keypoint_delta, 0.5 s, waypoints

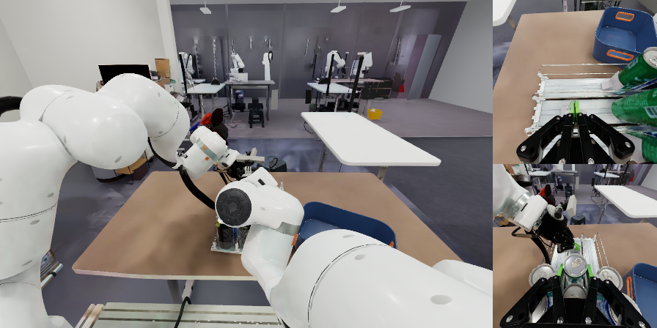R 20 419 579, 13 51 85, 99 -2 -14, 53. L 44 500 706, 69 71 -10, -14 0 -99, 1. Camera 569, 0 47 88, 100 1 0

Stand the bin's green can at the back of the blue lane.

R500507500483496503513498501 L500500500501500505499500496
